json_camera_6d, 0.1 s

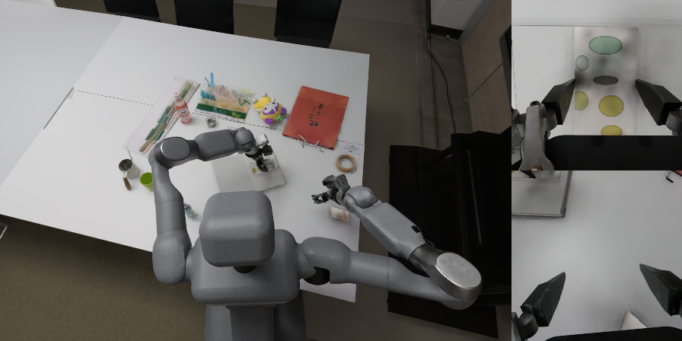R 295 98 1256, -24 -2 97, 88 -44 21, 87. L 46 -30 1414, 35 34 88, 31 84 -45, 71. Camera 1278, -2 -47 -88
{"right": {"position": [0.295, 0.098, 1.256], "rotation": [-0.420, -0.900, -0.116, 0.876, -0.435, 0.206], "gripper": 0.087}, "left": {"position": [0.046, -0.030, 1.414], "rotation": [0.884, -0.430, -0.187, 0.313, 0.838, -0.446], "gripper": 0.071}}

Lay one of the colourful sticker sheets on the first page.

{"right": {"position": [0.295, 0.098, 1.256], "rotation": [-0.420, -0.900, -0.115, 0.876, -0.435, 0.206], "gripper": 0.088}, "left": {"position": [0.047, -0.028, 1.418], "rotation": [0.883, -0.430, -0.187, 0.314, 0.838, -0.446], "gripper": 0.066}}
